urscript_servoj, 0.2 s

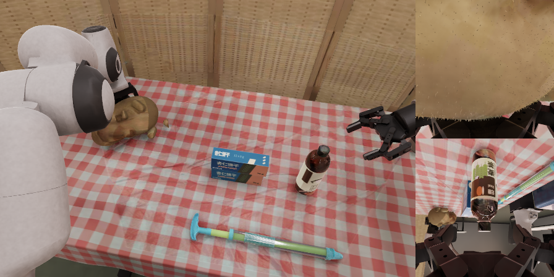R joints -51 38 35 -95 25 87 2, 537 -293 209, -30 81 -50, -94 -34 1, 85. L joints 16 49 2 -82 -5 126 112, 671 453 28, -7 -6 -100, -68 73 0, 85. Camera -2 9 811, 62 11 -78, 19 -98 0
servoj([-0.8867, 0.6566, 0.6030, -1.6535, 0.4422, 1.5177, 0.0355]) # right
rq_move(0) # right
servoj([0.2748, 0.8580, 0.0353, -1.4328, -0.0861, 2.2002, 1.9600]) # left
rq_move(0) # left

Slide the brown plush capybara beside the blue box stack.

servoj([0.2284, 0.6409, 0.0346, -1.8068, -0.0874, 2.3688, 1.9093]) # left
rq_move(1) # left
